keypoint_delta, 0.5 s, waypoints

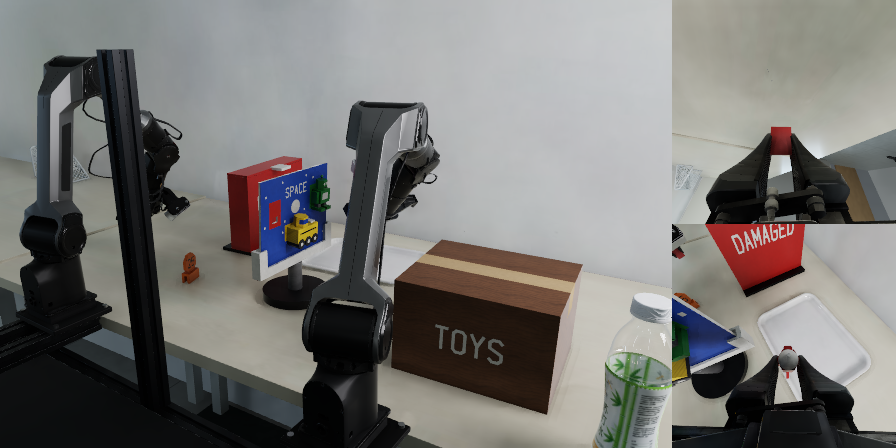R 65 368 1117, -38 75 54, 85 4 53, 27. L -465 421 1235, -43 89 16, -23 7 -97, 23. Camera 491, 0 31 95, 100 0 0

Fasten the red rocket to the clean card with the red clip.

R445438341499495498449493475 L543423437639523489625528444
